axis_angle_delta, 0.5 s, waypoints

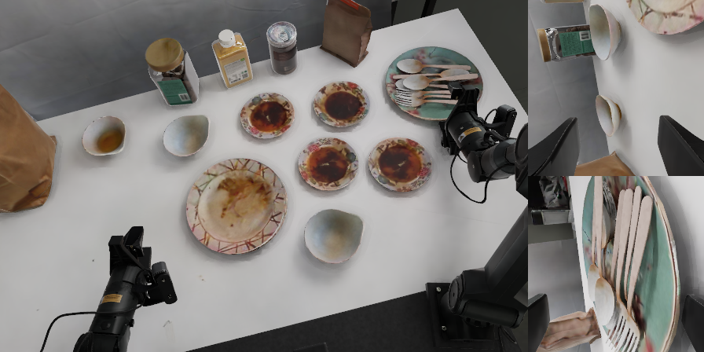R 415 -454 58, 88 -18 -43, -42 11 -90, 94. L 252 252 151, 88 -17 -45, -43 14 -89, 50. Camera -19 -13 838, 44 1 -90, -23 -97 -12

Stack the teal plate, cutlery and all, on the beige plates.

right position: 1.8 -0.5 0.2; rotation: -0.99 0.02 0.17 1.0; gripper: 9.4
left position: 0.0 0.0 0.0; gripper: 5.0
